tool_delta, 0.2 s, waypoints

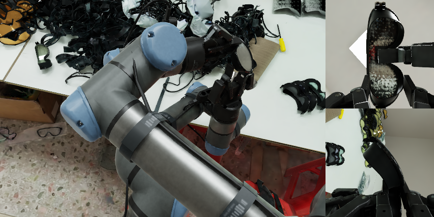R 179 527 464, 86 25 44, 18 -96 20, 19. L 193 556 426, 3 -95 32, -85 -19 -49, 49. Camera 997, 1 88 48, 100 -1 0

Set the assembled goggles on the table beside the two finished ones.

R500500500500500500481 L500500500500500500516
